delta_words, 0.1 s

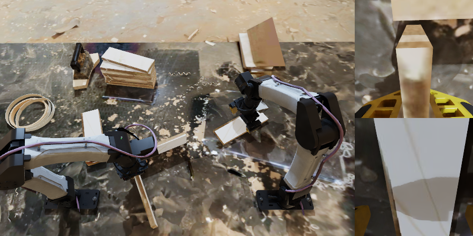R 273 808 480, -2 100 2, 47 2 -88, 94. L -164 781 237, 1 100 -1, 92 0 40, 16. Camera 859, -1 85 52, 100 1 0

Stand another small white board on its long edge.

R right 5 down 1 near 6 tipnear 2 cw 1 tipright 1 open 1 L left 3 tipleft 1 close 16
